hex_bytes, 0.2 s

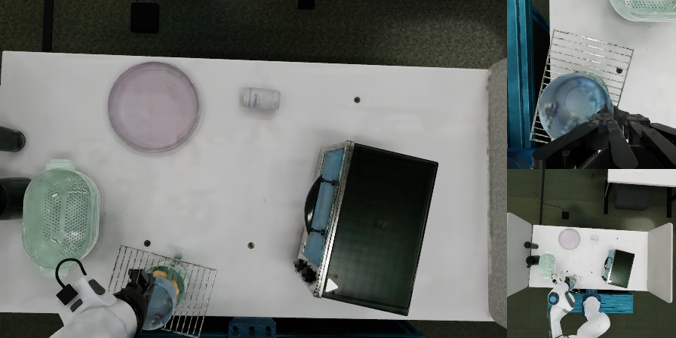R -220 748 -235, -1 100 1, 2 -1 100, 4. Camera 935, 3 100 4, 100 -3 0

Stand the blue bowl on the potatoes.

803803807800800800FF9
